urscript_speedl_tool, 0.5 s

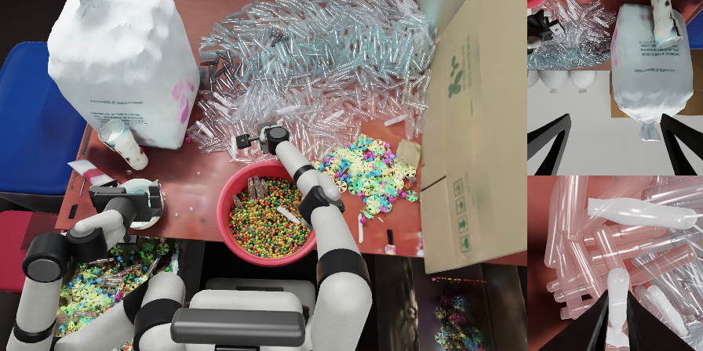R 0 1133 588, -8 98 20, -19 -21 96, 17. L -287 735 285, -1 60 80, -100 -2 0, 89. Camera 1182, -1 92 38, 100 1 0

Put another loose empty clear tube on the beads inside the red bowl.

speedl(in_tool([0.004, 0.004, -0.012, -0.01, 0.01, -0.01]), a=5) # right
rq_move(234) # right
speedl(in_tool([0.000, 0.000, 0.000, 0.00, 0.00, 0.00]), a=5) # left
rq_move(2) # left
